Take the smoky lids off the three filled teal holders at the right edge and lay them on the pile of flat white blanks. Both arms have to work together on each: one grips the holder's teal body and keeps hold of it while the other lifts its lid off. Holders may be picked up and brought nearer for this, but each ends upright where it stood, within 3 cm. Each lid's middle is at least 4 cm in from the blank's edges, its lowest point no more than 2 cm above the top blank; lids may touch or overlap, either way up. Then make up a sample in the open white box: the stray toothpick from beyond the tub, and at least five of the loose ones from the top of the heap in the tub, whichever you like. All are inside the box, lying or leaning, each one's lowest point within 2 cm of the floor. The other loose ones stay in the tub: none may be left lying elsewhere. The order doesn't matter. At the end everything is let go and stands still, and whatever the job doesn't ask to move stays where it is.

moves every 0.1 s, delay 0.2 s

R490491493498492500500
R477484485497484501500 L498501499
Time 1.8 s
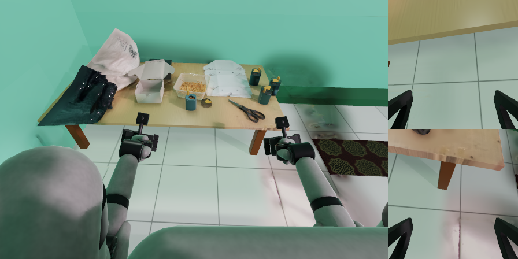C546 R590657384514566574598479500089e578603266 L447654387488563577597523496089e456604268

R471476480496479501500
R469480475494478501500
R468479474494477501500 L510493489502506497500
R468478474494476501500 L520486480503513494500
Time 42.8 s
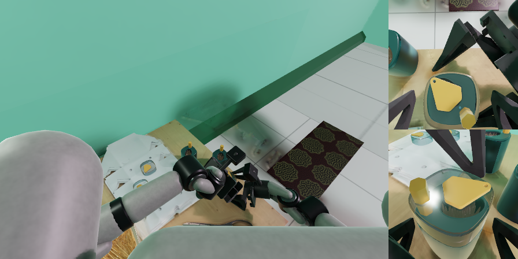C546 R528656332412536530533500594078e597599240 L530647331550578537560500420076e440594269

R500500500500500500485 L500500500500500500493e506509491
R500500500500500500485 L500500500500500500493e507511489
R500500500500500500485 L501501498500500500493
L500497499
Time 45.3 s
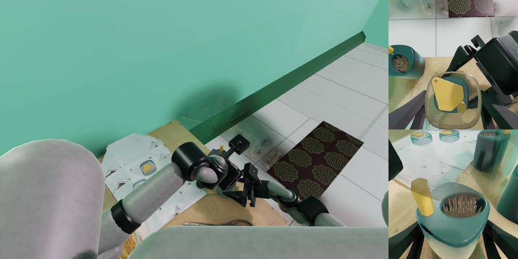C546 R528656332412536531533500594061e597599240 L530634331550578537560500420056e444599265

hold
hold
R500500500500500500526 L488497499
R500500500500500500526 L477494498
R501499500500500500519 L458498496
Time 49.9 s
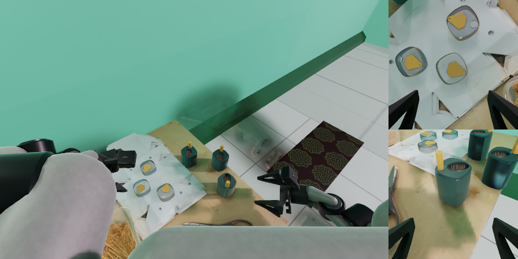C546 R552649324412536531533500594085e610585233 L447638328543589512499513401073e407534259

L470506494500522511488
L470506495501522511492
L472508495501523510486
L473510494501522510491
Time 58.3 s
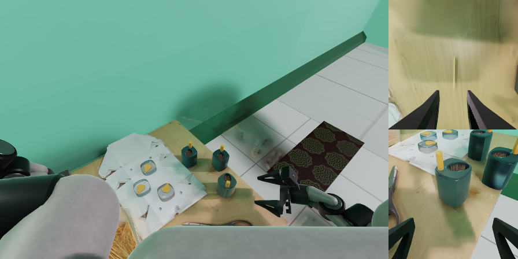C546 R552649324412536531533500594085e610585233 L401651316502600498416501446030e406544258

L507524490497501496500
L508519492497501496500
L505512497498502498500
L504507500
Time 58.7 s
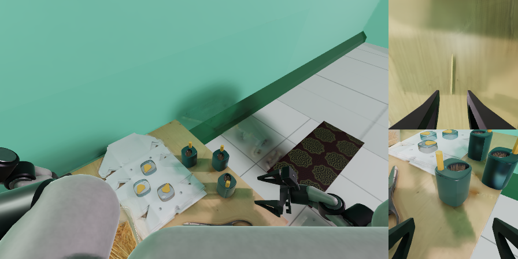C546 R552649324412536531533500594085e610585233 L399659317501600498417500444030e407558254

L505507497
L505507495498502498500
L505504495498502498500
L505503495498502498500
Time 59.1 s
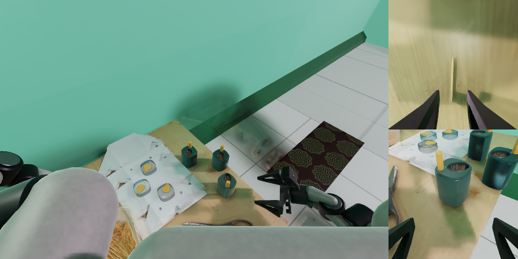C546 R552649324412536531533500594085e610585233 L398662318501600499417500444030e409564253

L504503495498502498500
L505505494498502498500
L505506495498503498500
L505504495498503498500
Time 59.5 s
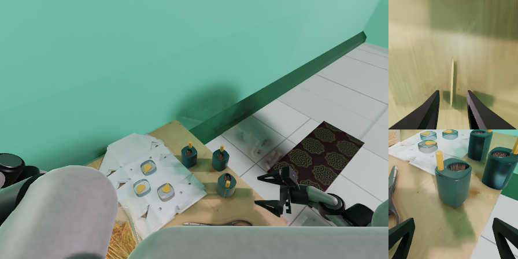C546 R552649324412536531533500594085e610585233 L398664318501600499418500443030e409566254

L505502495498502498500
L505502495
L505502495
L505502495
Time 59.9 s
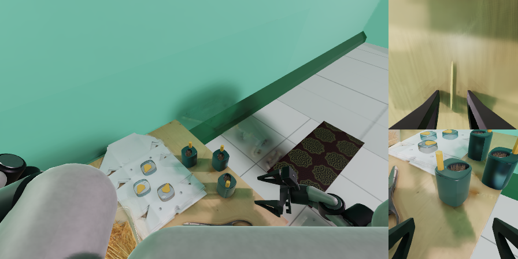C546 R552649324412536531533500594085e610585233 L398665318501600498417500444030e410567254

L505502495
L505502495
L505502495
L505502495
L505502495
L505502495
L505502495
L505502495
L505502495498501499494
L505501495498501499494
L505501495498501499488
L503501495499501499488
L502501495499501499489
L501501495498501500492
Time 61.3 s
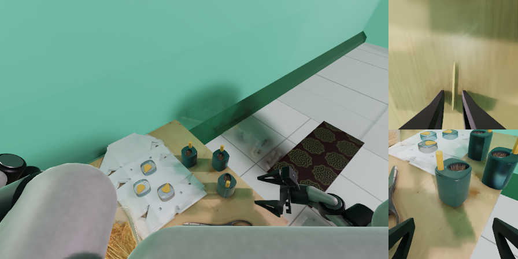C546 R552649324412536531533500594085e610585233 L399665318502600498417501444016e410567254

L501501496498501500495
L501501497
L502491499
L501480499
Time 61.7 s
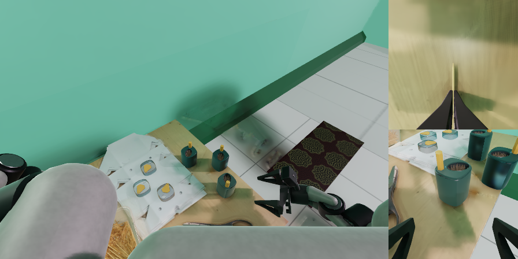C546 R552649324412536531533500594085e610585233 L399665318502600497416500445001e409566254

L498473502
L492470508503499502500
L492481511504498503500
L493493507502499503500
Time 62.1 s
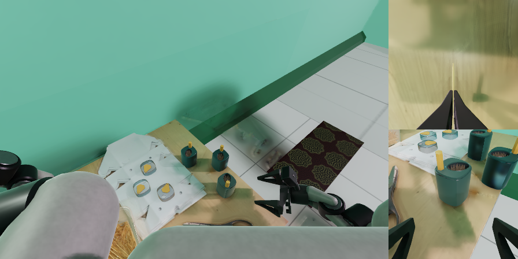C546 R552649324412536531533500594085e610585233 L401659314505600494416500446001e407560253

L497499507502498501500
L498498508503498501500
L498497508503499501500
L496496509503498501500
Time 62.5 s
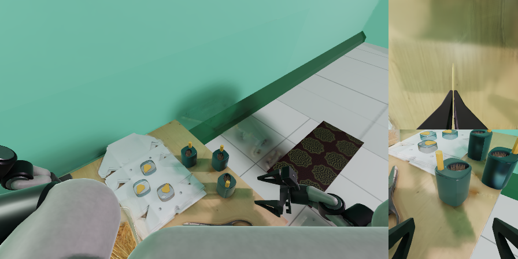C546 R552649324412536531533500594085e610585233 L400656315503600494416500446001e406554254

L499498508
L499498506
L499497505
L498498502
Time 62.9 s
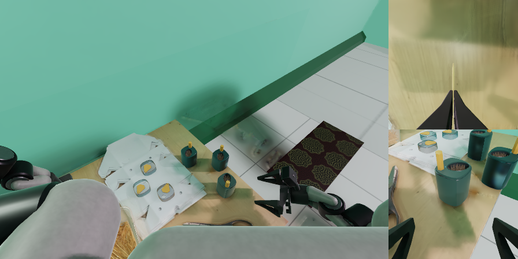C546 R552649324412536531533500594085e610585233 L400656315503600495416500445001e406554254

hold
hold
L502487498
L504473495
L502457488498502503500
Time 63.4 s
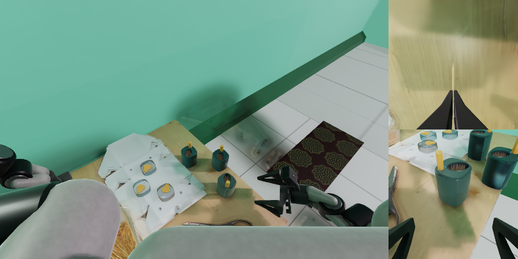C546 R552649324412536531533500594085e610585233 L400655317504600497417501444001e407550256

L503447488500501503500
L509449485502501502500
L512458478502501502500
L520474460
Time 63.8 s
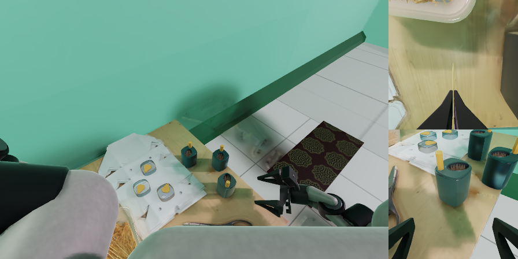C546 R552649324412536531533500594085e610585233 L404640309504600495417501444001e410524263

L523484452
L523489446500500501500
L520491446501498502500
L509495441500492501500
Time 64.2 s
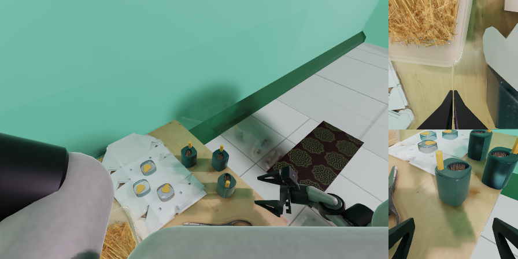C546 R552649324412536531533500594085e610585233 L413632291504600496417501444001e418505260

L500499440500487500500
L484503442500482501500e501499488
L477507444499479500500e494508487
L470509453500478500500
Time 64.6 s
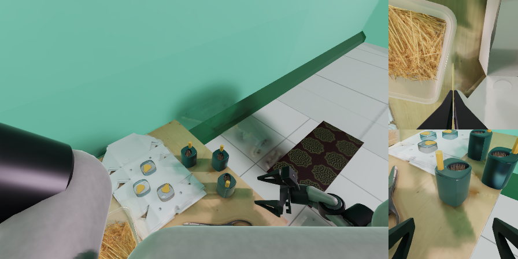C546 R552649324412536531533500594085e610585233 L417631266505600496427501431001e424498257

L472510460501478499500
L478514464499482499500
L484518468498485499500
L493527482500491499500e484527491
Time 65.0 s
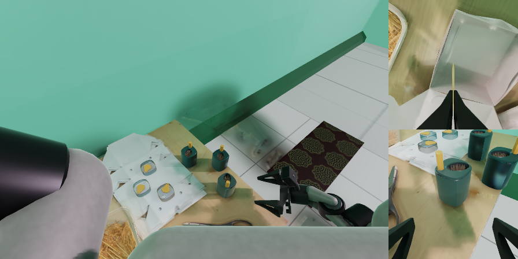C546 R552649324412536531533500594085e610585233 L405634247506600498452501412001e420503254

L497534489499495499500e483531490
L502540499
L500542505
L501535499
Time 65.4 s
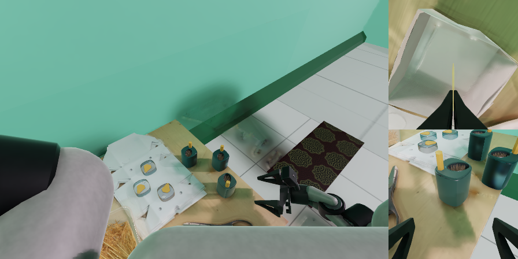C546 R552649324412536531533500594085e610585233 L402645239508600497464500407001e414514252

L503527495
L501520498
L499518499
L500510498
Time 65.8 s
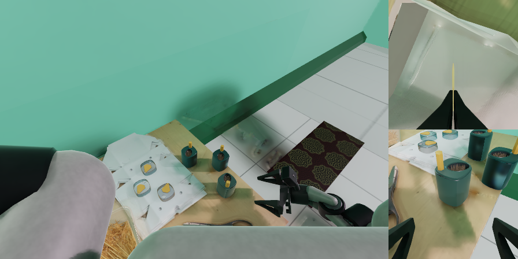C546 R552649324412536531533500594085e610585233 L402658240508600498464501407001e410526252

L499504497
L498501498500500501525
L498500498500500501525
L499500498499500500515
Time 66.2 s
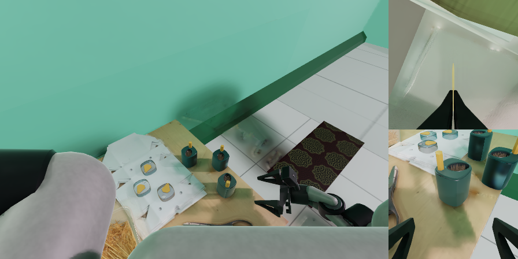C546 R552649324412536531533500594085e610585233 L402661240508600498464501407006e409529252

hold
L500500497
L501500498
hold
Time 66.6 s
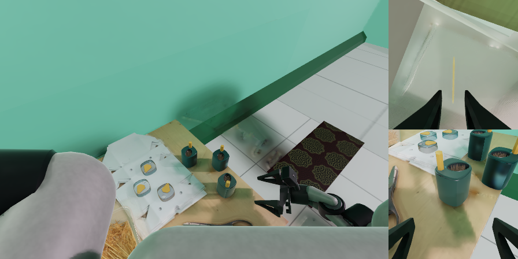C546 R552649324412536531533500594085e610585233 L401661240507600498464501407025e409529252

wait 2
L501485500
L501471500
L501456500
L501450502
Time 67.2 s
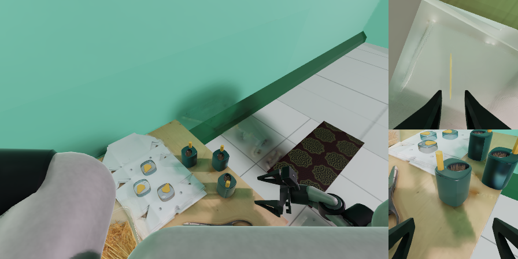C546 R552649324412536531533500594085e610585233 L401658239506600497464500407025e410526252

L506456507501501500500
L509466512
L522480520501503499507
L529489526500504499507e510480488
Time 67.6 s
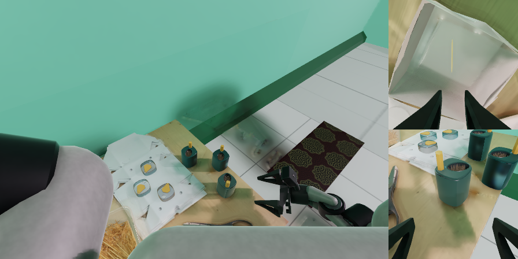C546 R552649324412536531533500594085e610585233 L401641241505600497464500407025e416511251

L538495537500504499511e507485487
L543498547502505500508
L545499552503505501511
L541499551503504502508
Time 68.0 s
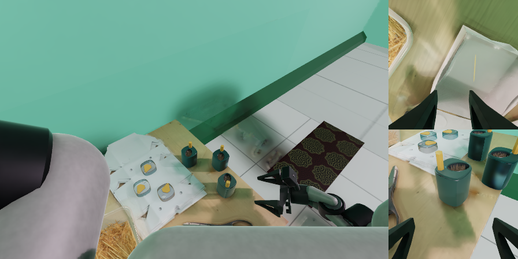C546 R552649324412536531533500594085e610585233 L415638251507600495459498409036e419504248

L542500550502504501511
L543500550502504501508
L537506542502503501508e486525496
L533511535e485533498
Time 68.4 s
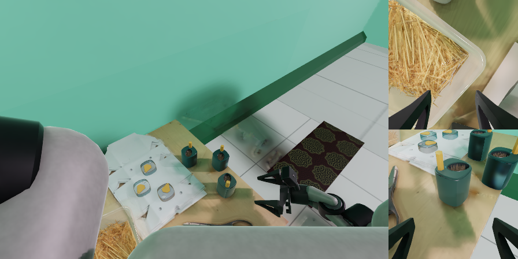C546 R552649324412536531533500594085e610585233 L433638270506600495453498412050e418506248

L522516526
L512517522503501501500
L503514510
L499510503
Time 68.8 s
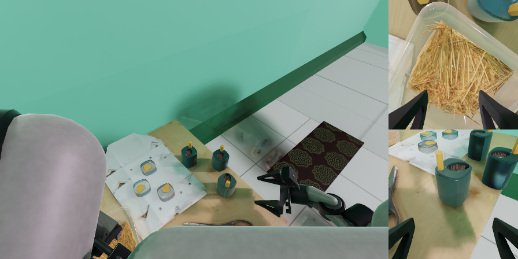C546 R552649324412536531533500594085e610585233 L446643281507600496451500413055e412517248

L496508502
L496508503502500502500
L497504504
L496501503
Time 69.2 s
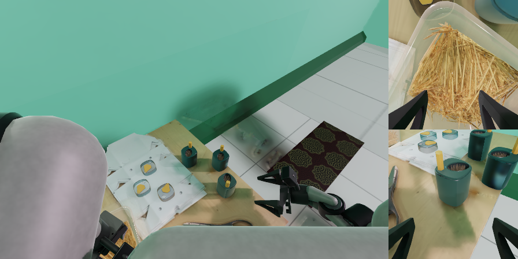C546 R552649324412536531533500594085e610585233 L448647282507600496450500413055e411522250

L496500504
L496500504
L496500504
L496500504
L497500503
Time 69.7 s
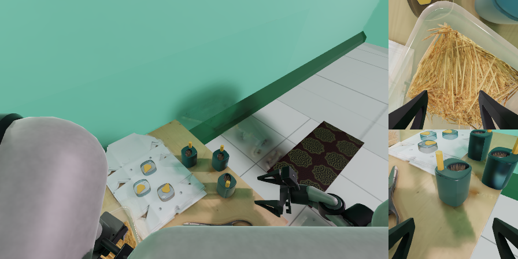C546 R552649324412536531533500594085e610585233 L447648282507600496450500414055e411523250

L498500501
hold
hold
hold
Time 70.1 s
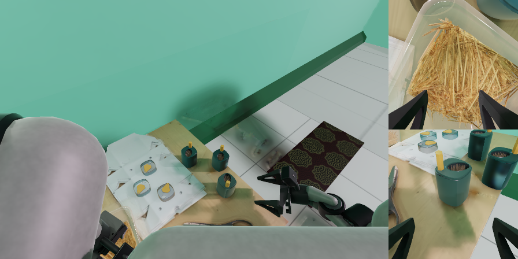C546 R552649324412536531533500594085e610585233 L447648283506600497450501413055e411523251

hold
L499509496
L498516493500499501500
L500515492
L503512496
L503512498
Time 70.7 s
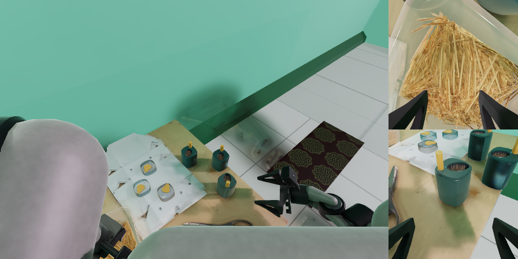C546 R552649324412536531533500594085e610585233 L445652282504600498451500413055e410526251

L502511499
L503508500
L501507501
L502507500
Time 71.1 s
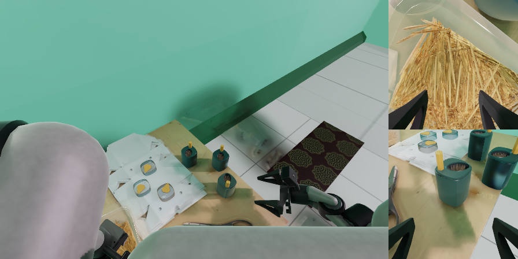C546 R552649324412536531533500594085e610585233 L446656280505600497451500413055e409530252

L501506500
L502505500
L501505500
L502503501
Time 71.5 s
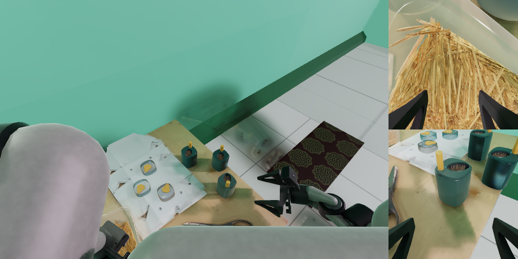C546 R552649324412536531533500594085e610585233 L446659280505600497451500413055e409533253

L501502501
L501502500
L501502500
L501502500
L501502501
L501502501
L501502500
L501502500
L501502501
L501502501
L501502500
L501502500
L501501500
hold
L501501500500501500495
L501501501500500500495
L501501500499500500492
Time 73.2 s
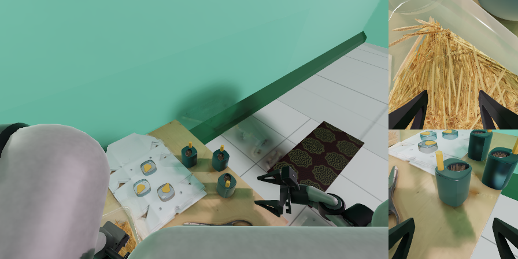C546 R552649324412536531533500594085e610585233 L446659280505600497451500413055e409533253

L501501499499500500492
L501501499499500500492
L501501499499500500492
L501501499499500500492
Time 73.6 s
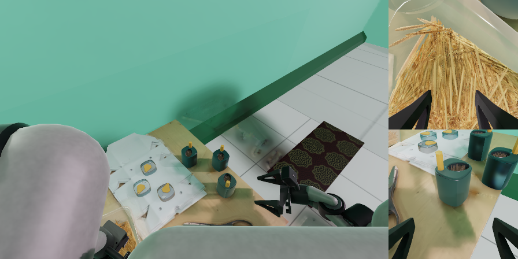C546 R552649324412536531533500594085e610585233 L446659281505600498450500413046e409533253

L501501499499500500492
L501501498499500500492
L501501498499500500492
L501502498499500500492
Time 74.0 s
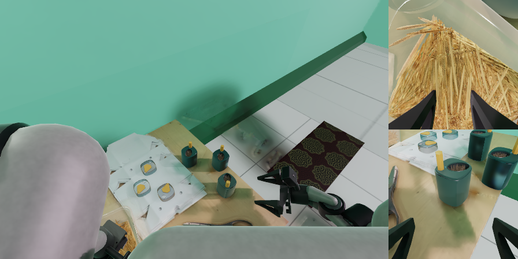C546 R552649324412536531533500594085e610585233 L446659281505600498450500413036e409533253

L501501498499500500492
L501501498500500500492
L501501497499500500492
L500500498499500500492
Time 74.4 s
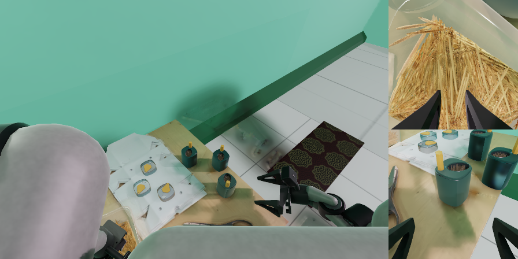C546 R552649324412536531533500594085e610585233 L446659281505600498450500413025e409533253

L500500498499500500492
L500500497499500500493
L501500497499500500494
L501500497499500500495
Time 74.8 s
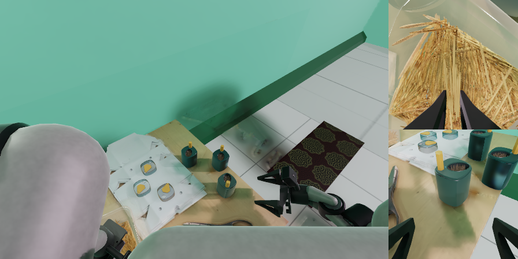C546 R552649324412536531533500594085e610585233 L446659282505600498450501413013e409534253

L501500497499500500495
L501500498499500500495
L501500498499500500495
L501500498499500500495
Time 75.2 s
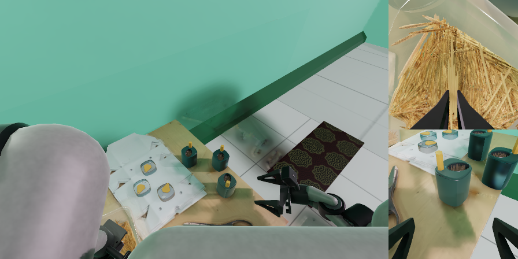C546 R552649324412536531533500594085e610585233 L446659282504600498450501413008e409534253

L501500499500499500506
hold
hold
hold
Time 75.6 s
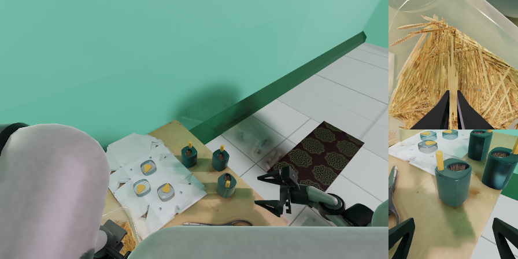C546 R552649324412536531533500594085e610585233 L446659281504600498450500413008e409533253

L501491500
L501482500
L499470502
L498462506
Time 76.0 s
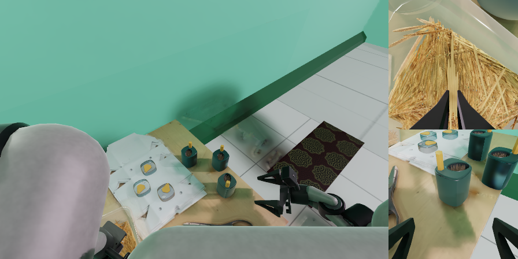C546 R552649324412536531533500594085e610585233 L446658280504600497451499413008e409532252

L499461504
L502464501
L503478502
L502491502e503493492
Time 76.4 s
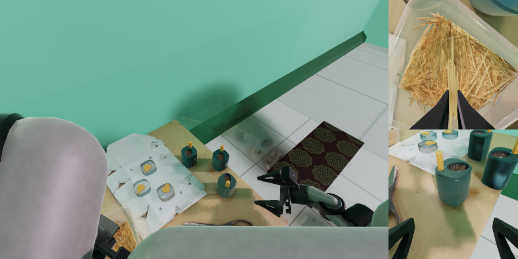C546 R552649324412536531533500594085e610585233 L444645280502600498452499412008e412520249

L504497500499502498500e501499494
L503497505501503498500
L504496509502503498500
L504498503500502498500
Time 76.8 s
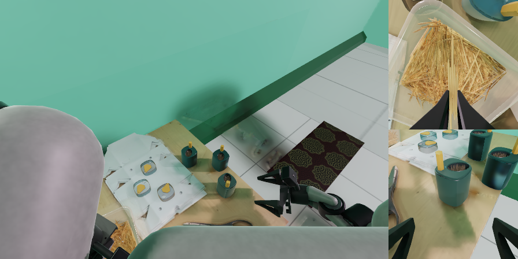C546 R552649324412536531533500594085e610585233 L445642279503600496453498412009e413516246

L503499500
L503499500
hold
hold
